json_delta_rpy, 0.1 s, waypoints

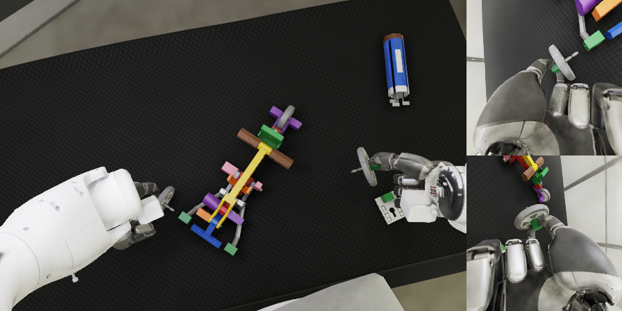R 368 -240 137, 50 67 -55, 28 48 84, 17, tips -41 -84 194, -39 -110 195, -20 -77 100, 0 -78 94, 18 -84 82. L 422 180 47, 27 -66 -70, -53 50 -68, 15, tips -41 85 191, -41 109 192, -22 77 101, -3 78 96, 16 84 85. Camera 239 62 940, 25 -6 -97, -24 -97 0

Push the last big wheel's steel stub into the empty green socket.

{"right": {"position": {"x": -3.5, "y": 4.7, "z": -5.1}, "rotation": {"roll": 1.7, "pitch": 2.2, "yaw": -0.5}, "grip": 0.00, "thumb": {"thumb_x": -0.1, "thumb_y": 0.1, "thumb_z": 0.1}, "ring": {"ring_x": 0.0, "ring_y": -0.1, "ring_z": -0.1}, "little": {"little_x": 0.1, "little_y": 0.1, "little_z": 0.1}}, "left": {"rotation": {"roll": 0.0, "pitch": -0.1, "yaw": 0.0}, "grip": 0.00, "thumb": {"thumb_x": -0.1, "thumb_y": -0.2, "thumb_z": 0.1}, "ring": {"ring_x": -0.1, "ring_y": 0.1, "ring_z": -0.2}}}
